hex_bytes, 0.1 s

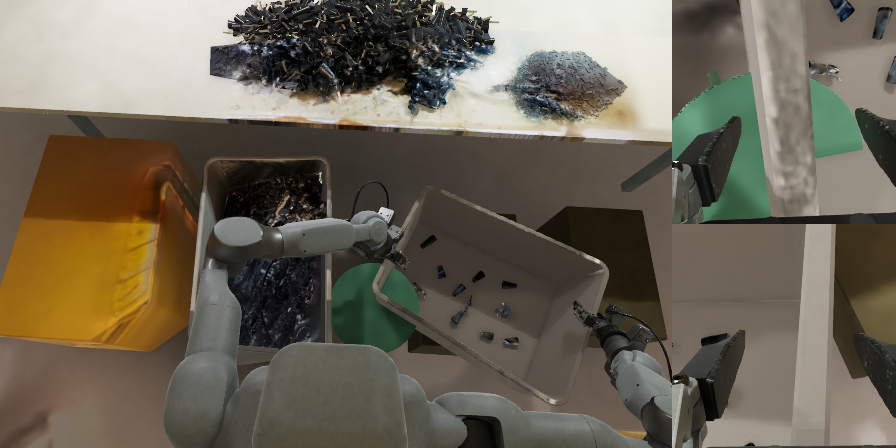R 740 1317 223, 13 79 60, 90 16 -40, 71. L 181 1333 363, 32 94 -7, 82 -31 -48, 71. Camera 1087, 0 94 35, 100 0 0

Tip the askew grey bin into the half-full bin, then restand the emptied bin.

7FB7FE7FB8008008004CB8077F77FC80A8048084D4
